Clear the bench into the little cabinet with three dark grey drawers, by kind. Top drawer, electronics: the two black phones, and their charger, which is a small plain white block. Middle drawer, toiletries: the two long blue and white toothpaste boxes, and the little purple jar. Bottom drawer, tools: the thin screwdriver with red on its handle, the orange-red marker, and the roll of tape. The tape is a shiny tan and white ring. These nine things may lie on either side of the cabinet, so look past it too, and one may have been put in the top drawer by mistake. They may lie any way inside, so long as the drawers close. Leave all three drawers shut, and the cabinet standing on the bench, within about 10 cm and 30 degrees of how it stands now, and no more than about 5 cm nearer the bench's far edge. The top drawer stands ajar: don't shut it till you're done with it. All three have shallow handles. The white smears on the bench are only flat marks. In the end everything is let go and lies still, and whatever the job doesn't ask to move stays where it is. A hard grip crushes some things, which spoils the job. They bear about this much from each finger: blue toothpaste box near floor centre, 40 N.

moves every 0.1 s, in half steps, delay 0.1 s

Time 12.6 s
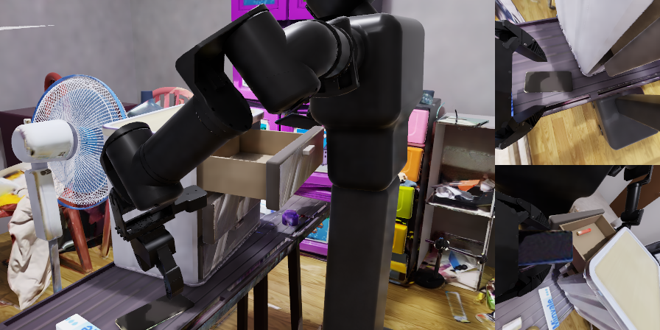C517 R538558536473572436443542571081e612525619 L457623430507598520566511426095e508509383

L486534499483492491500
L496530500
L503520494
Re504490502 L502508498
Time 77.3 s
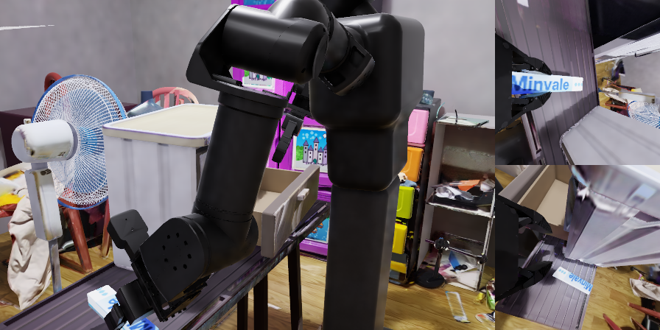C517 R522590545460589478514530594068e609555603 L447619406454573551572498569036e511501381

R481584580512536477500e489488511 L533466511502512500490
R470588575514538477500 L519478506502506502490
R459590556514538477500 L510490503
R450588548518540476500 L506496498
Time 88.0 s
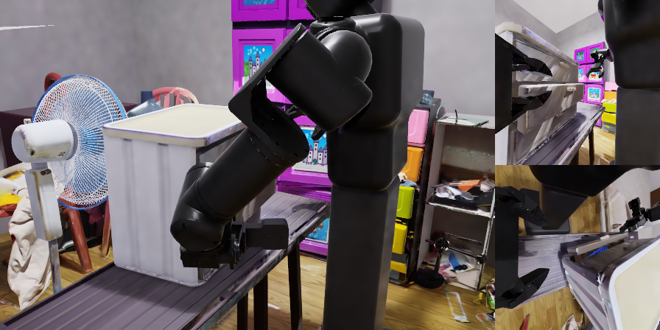C517 R538574548464582456423500564094e626505619 L491581461511500599501600500035e523514378

L459500519
L469500515
L477500512
L479500510
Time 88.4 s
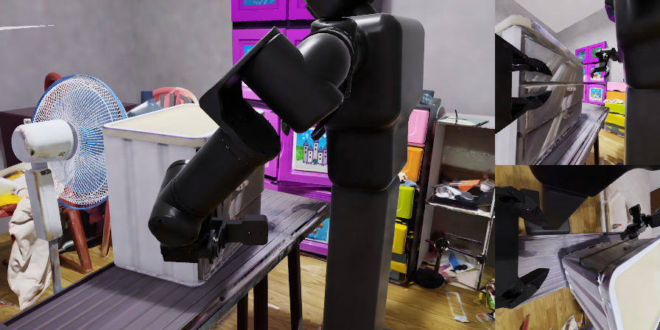C517 R538574548464582456423500564094e626505619 L484581464512500599501600500035e515515380

L496500502
L510500495
L527498484
L540498477
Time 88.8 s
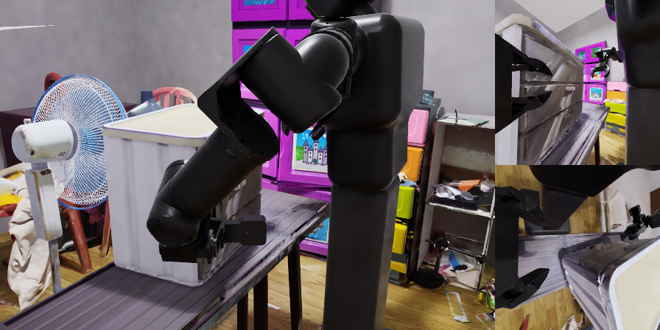C517 R538574548464582456423500564094e626505619 L485582464512500599500600500035e516515380

L531496461
L514492451
L493492436
L482492425
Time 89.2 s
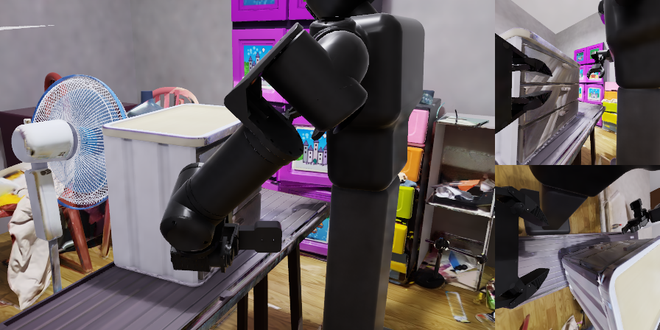C517 R538574548464582456423500564094e626505619 L490581455512499599500600500035e522513378

L480494427
L482494433
L486496455
L490498473
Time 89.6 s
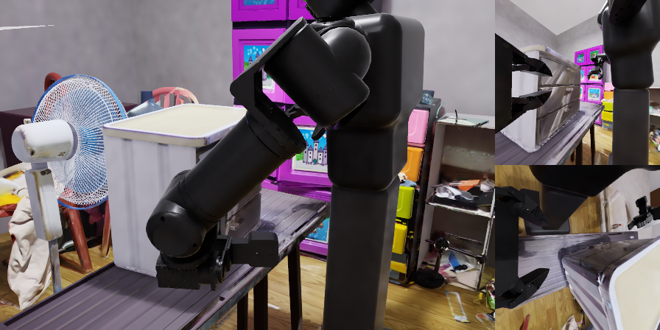C517 R538574548464582456423500564094e626505619 L487579441512500599500600500035e523512378

L495498488
hold
hold
hold
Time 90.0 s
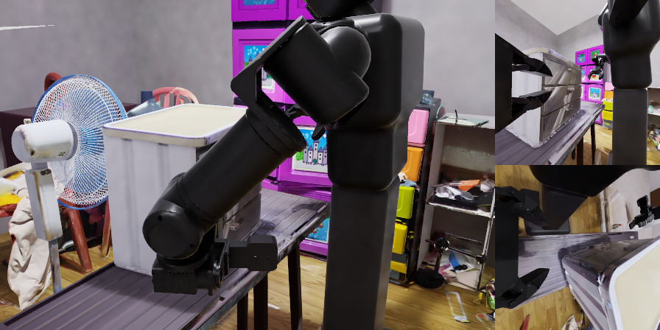C517 R538574548464582456423500564094e626505619 L486579439511500599500600500035e523512378

L498500502500502500540
L498500502500500500540
L498500500500500500540
L500500500500500500532
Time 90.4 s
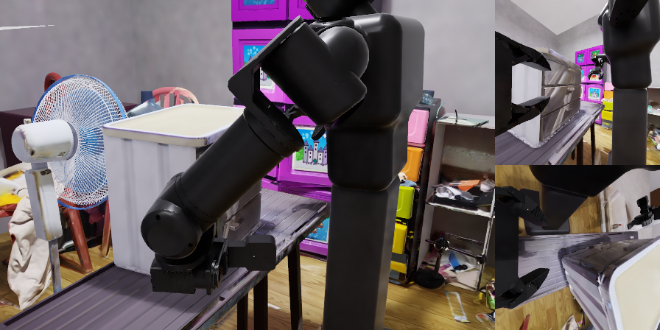C517 R538574548464582456423500564094e626505619 L486579439512500599500600500068e522512378

L500500500500500500521
L500500500500500500512
hold
hold
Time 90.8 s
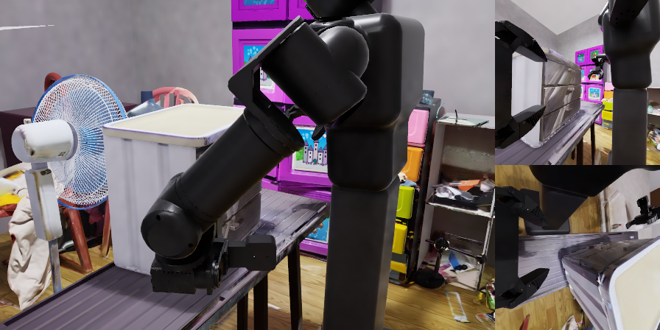C517 R538574548464582456423500564094e626505619 L486579439512500599500600500095e522512378

hold
hold
hold
hold
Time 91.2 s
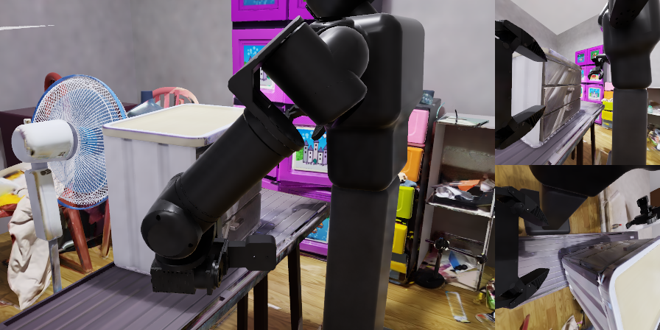C517 R538574548464582456423500564094e626505619 L486579439512500599500600500095e522512378

hold
hold
hold
hold
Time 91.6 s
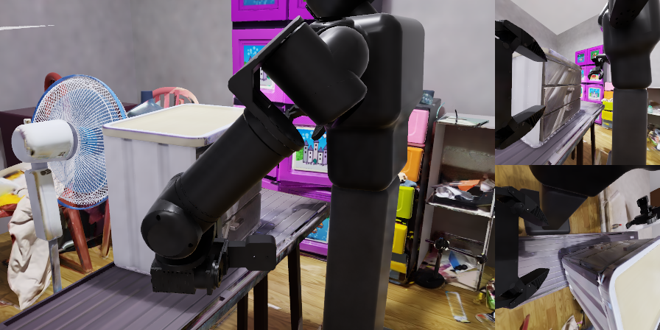C517 R538574548464582456423500564094e626505619 L486579439512500599500600500095e522512378

hold
hold
hold
hold
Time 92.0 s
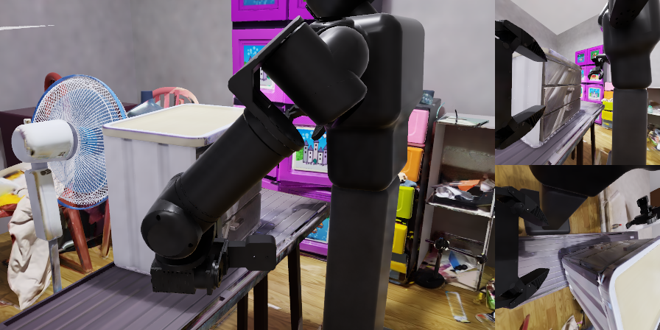C517 R538574548464582456423500564094e626505619 L486579439512500599500600500095e522512378

done
